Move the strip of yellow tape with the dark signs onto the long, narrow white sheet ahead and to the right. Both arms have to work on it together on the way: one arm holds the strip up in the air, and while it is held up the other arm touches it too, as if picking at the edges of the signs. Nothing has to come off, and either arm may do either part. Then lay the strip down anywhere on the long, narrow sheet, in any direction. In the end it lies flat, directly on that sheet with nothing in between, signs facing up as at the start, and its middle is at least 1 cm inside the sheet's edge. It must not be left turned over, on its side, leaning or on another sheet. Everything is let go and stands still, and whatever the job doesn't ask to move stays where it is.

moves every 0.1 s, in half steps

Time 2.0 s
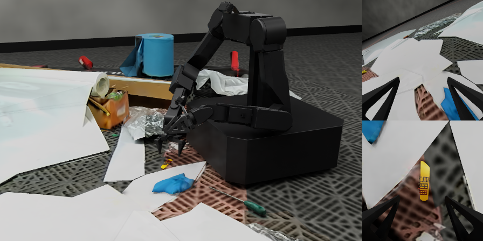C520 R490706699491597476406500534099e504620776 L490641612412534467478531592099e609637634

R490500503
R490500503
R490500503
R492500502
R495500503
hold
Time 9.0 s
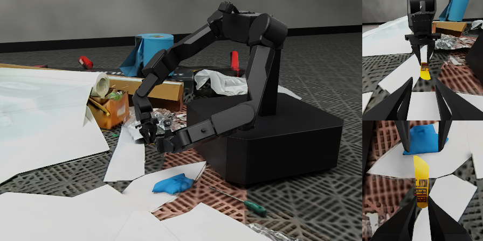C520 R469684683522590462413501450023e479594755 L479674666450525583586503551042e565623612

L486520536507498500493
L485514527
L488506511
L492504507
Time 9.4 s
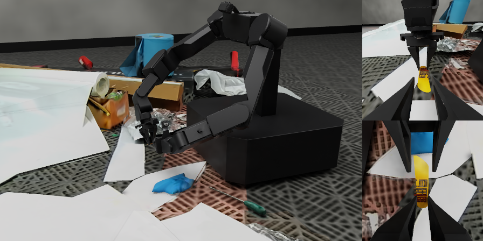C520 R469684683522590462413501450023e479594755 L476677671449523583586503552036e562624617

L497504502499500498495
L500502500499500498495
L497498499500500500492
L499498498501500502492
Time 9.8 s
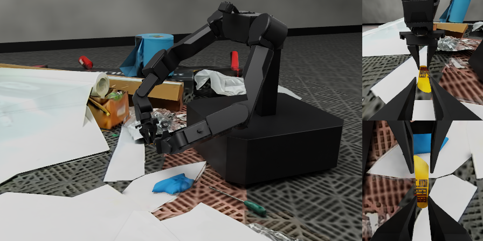C520 R469684683522590462413501450023e479594755 L476677671449524583586502552028e561624617

L499498498500500500492
L500500500500500500492
L499498498500498500493
L500500500500500500494
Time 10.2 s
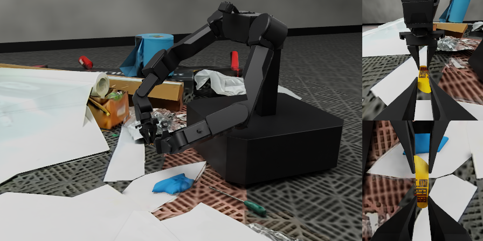C520 R469684683522590462413501450023e479594755 L476677672450524583586502551023e561624617

L502500499500500500495
L500500500500498500506
L500500500
hold
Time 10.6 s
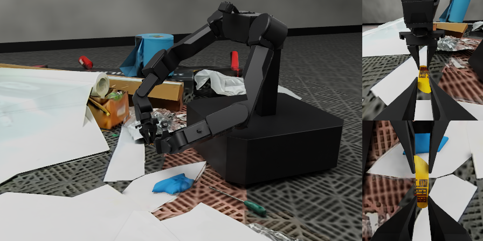C520 R469684683522590463413501450023e479594755 L476677672450524583586503551023e561624617

hold
hold
L502500499500500500524
L502500499500500500524
L502500499503500501515
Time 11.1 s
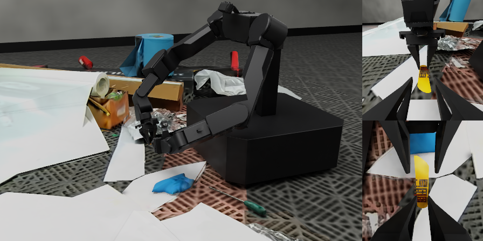C520 R469684683522590463413501450023e479594755 L476677671449524583586503552045e561624617

hold
hold
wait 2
R487504521 L515494478
R474506543 L529488454
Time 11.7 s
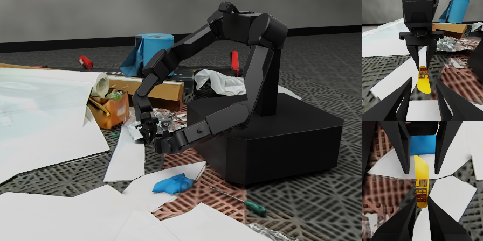C520 R469684683523589461414500449023e479594756 L477677671450523583586502551045e563624616

R452514581511520503500 L540482429
R433522608520542502500 L542478416
R441528614522556499500 L534474435
R456536604524562498500 L526476453
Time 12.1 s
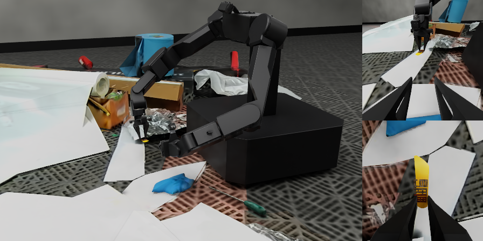C520 R458686699512594467404502472023e479593766 L485675657449525583585502552045e571622608

R468548597522562499500 L516482472
R469552591521562500500 L511486482
R475566581521562497500 L504490491
R478580575521562497500 L501492497
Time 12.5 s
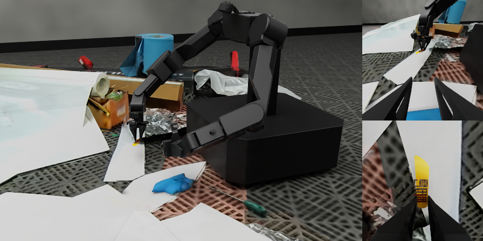C520 R448697719497598483403501523023e485599773 L487673653449524583586502552045e573621605

R485586559520550498500 L499494498
R500586532514536497500 L499494498
R503570514507520496500 L499494498
R503556514505510497500 L501496497
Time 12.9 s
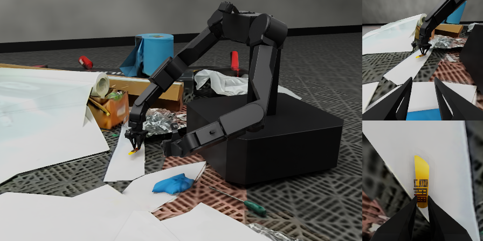C520 R447710722495599489409500542023e487606765 L487672654450524583586502551045e573620605

R501538525506506499500 L501496497
R501526522506504499500
R503516517
R505512509
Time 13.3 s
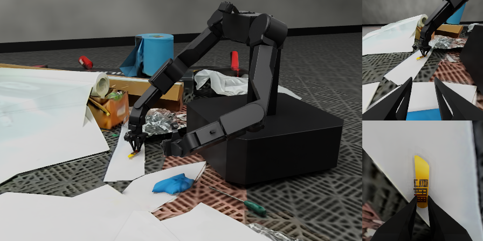C520 R446713725495599491410500544023e488607761 L487672653449524583586503552045e574620605

R506508506
R506508506
R506508506
R506508506
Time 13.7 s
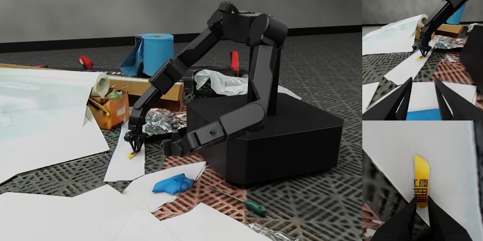C520 R446713725495600491410500544023e488607760 L487672653449523583586503552045e574620605

R504504502
R504504502
R504502502
R503502501
R503502501
R503502501
R503502501
hold
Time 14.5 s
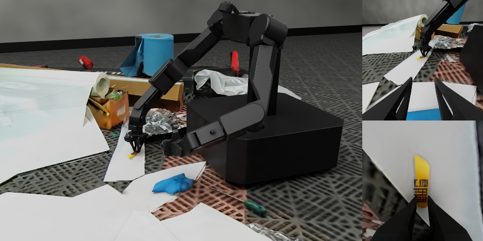C520 R447714725495600492410500544023e488607760 L487672653449523583586503552045e574620605

hold
hold
hold
R500500500500500500524
R500500500500500500524
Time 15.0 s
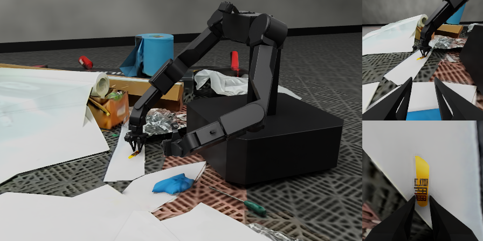C520 R447714725495600492410500544037e488607760 L487672653449523583586503552045e574620605

R500500500500500500515
hold
hold
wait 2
R500482500
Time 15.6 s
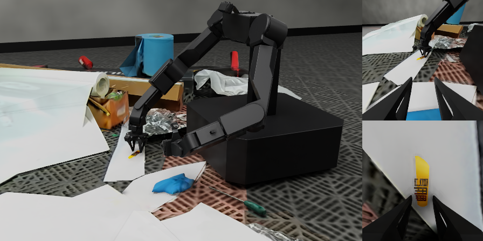C520 R447714725495600493410499544045e488607762 L487672653449523583586503552045e574620605

R503464501
R510432497
R513412506
R528404500491496500500
